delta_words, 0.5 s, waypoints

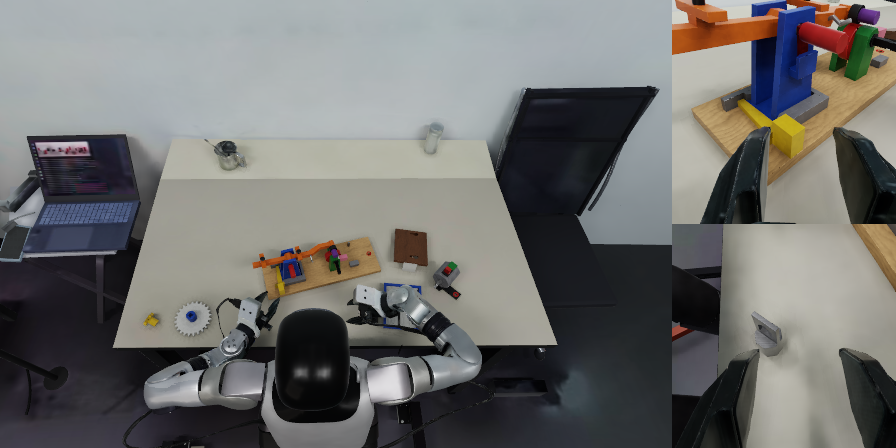R 62 995 407, -75 66 6, 8 0 100, 44. L -152 990 446, 46 18 87, 88 0 -47, 33. Camera 1068, 2 82 57, 100 -2 0

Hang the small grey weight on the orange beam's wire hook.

R left 5 down 23 near 18 ccw 9 tipright 3 open 2 L right 0 open 1
